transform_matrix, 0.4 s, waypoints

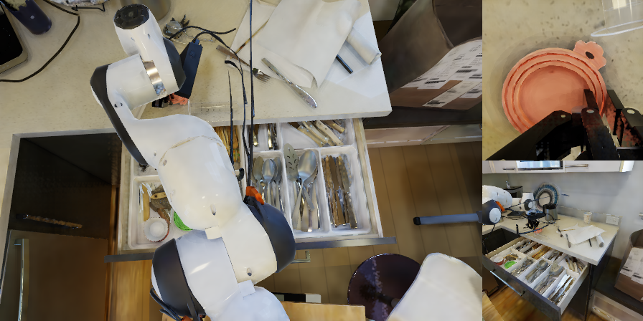R 696 324 21, 0 1 -100, -99 13 0, 15. Camera 275 83 858, 28 2 -96, 7 -100 0
matrix: -0.130 -0.991 0.003 0.696 -0.991 0.130 0.005 0.324 -0.005 -0.002 -1.000 0.021; gripper: 0.015

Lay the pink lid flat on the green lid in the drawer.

matrix: -0.131 -0.991 -0.003 0.682 -0.991 0.131 -0.001 0.326 0.001 0.003 -1.000 0.075; gripper: 0.000
